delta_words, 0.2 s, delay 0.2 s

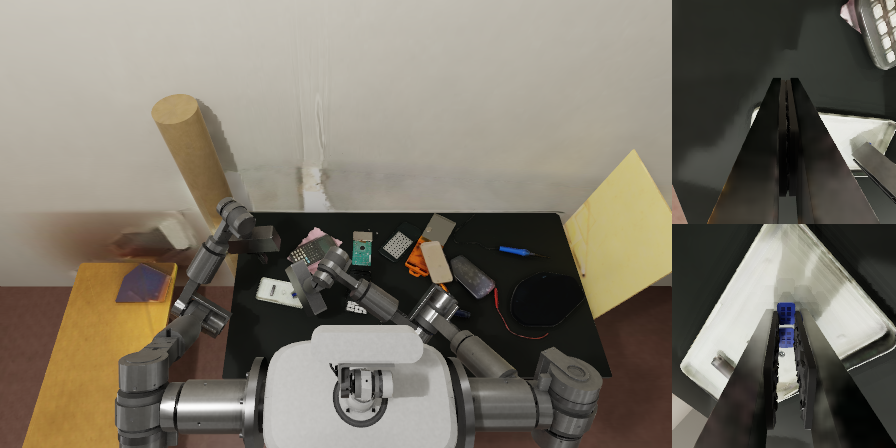R -120 1290 528, -31 92 24, 45 37 -81, 7. L -225 1228 626, 18 98 0, 98 -18 -2, 0. Camera 1316, 1 85 53, 100 -1 0

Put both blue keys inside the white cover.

R up 1 open 17 L right 0
